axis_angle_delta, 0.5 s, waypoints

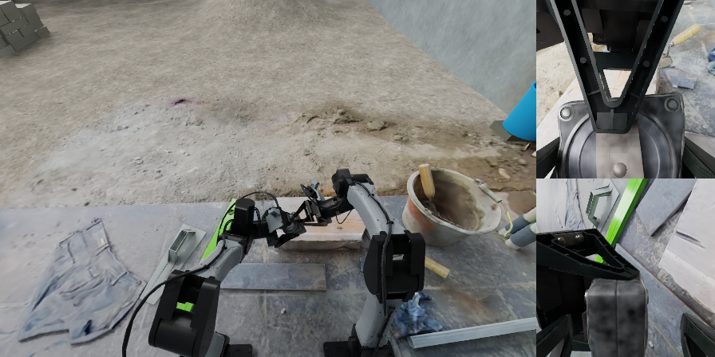R 348 -57 198, -5 83 -56, 28 -53 -80, 76. L 339 -31 185, 26 -92 -29, -96 -22 -16, 68. Camera -46 44 868, 66 0 -75, -2 -100 -2

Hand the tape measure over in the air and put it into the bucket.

right position: -1.0 0.8 -0.2; rotation: 0.05 0.72 -0.69 1.2; gripper: 7.6
left gripper: 2.7
